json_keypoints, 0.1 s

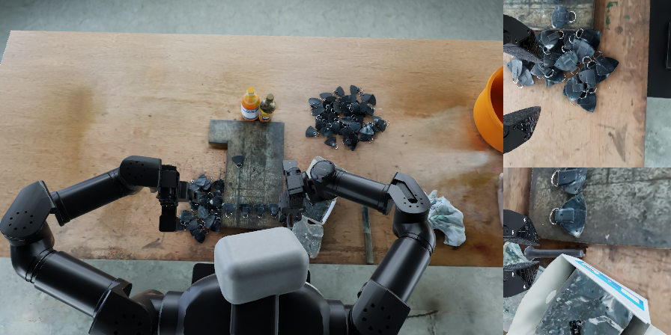R 303 -124 30, -26 -3 -97, 11 -99 0, 21. L 332 246 126, 1 0 -100, -4 100 0, 61. Camera 61 13 1271, 34 1 -94, 5 -100 1
{"right": {"points": [333.8, -119.7, 146.0, 300.4, -103.1, 30.1, 305.1, -143.9, 30.2]}, "left": {"points": [330.4, 246.4, 246.2, 330.0, 286.4, 126.1, 333.6, 205.9, 126.3]}}

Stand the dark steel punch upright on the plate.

{"right": {"points": [333.1, -120.3, 134.0, 299.6, -104.6, 18.1, 304.1, -143.9, 18.2]}, "left": {"points": [330.6, 246.2, 246.2, 330.2, 286.2, 126.1, 333.7, 205.7, 126.3]}}
